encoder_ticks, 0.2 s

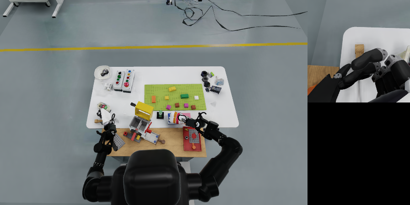R joints 56 -39 6 76 -146 -12 17, 438 -182 58, -1 -1 -100, 18 98 -1, 18, tips -70 114 181, -80 163 200, -69 120 145, -87 120 134, -108 124 126. L joints -11 8 -77 -86 -137 -39 -13, 450 372 50, -1 55 -84, 100 3 0, 32, tips -1 139 171, 4 195 183, 17 143 132, 32 153 122, 53 161 116. Camera 17 -17 1193, 45 -1 -89, -1 -100 0
2690,1608,2112,2916,388,1910,2243,18,-70,114,181,-80,163,200,-69,120,145,-87,120,134,-108,124,126,1918,2135,1168,1066,495,1599,1902,32,-1,139,171,4,195,183,17,143,132,32,153,122,53,161,116

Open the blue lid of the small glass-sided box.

2713,1597,2123,2922,406,1921,2265,12,-70,114,181,-80,164,200,-69,120,145,-87,120,134,-108,124,126,1918,2135,1168,1066,495,1599,1902,29,-1,139,171,4,195,183,17,143,132,32,153,122,53,161,116
